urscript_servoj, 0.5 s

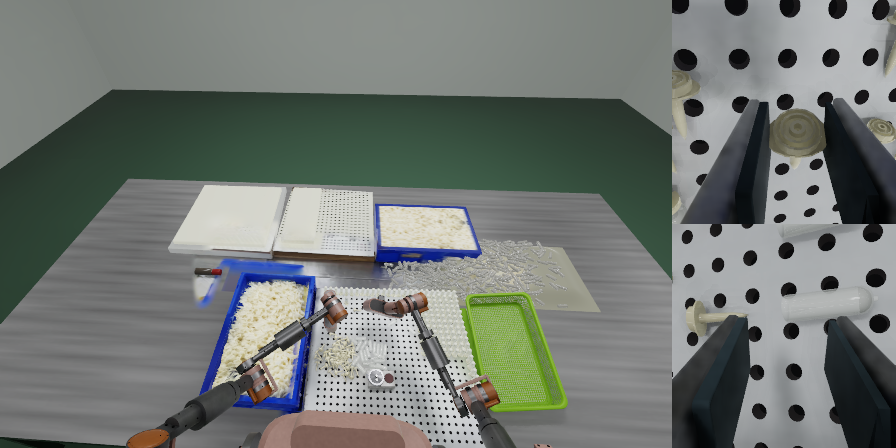R joints 142 -90 -118 -60 26 76 33, 636 -103 59, 44 28 -86, -6 -94 -33, 28. L joints -129 -105 142 -64 -11 90 -147, 587 68 54, 25 -2 -97, 97 8 24, 19. Camera -58 7 1268, 71 5 -71, 6 -100 -1
servoj([2.4757, -1.5716, -2.0532, -1.0402, 0.4576, 1.3283, 0.5698]) # right
rq_move(164) # right
servoj([-2.2429, -1.8372, 2.4720, -1.1190, -0.1898, 1.5668, -2.5671]) # left
rq_move(191) # left

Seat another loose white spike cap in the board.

servoj([2.7283, -1.5827, -1.8237, -0.5745, 0.4756, 1.6781, 0.9354]) # right
rq_move(165) # right
servoj([-2.2572, -1.8427, 2.8883, -1.0723, 0.0257, 1.5079, -2.2525]) # left
rq_move(212) # left
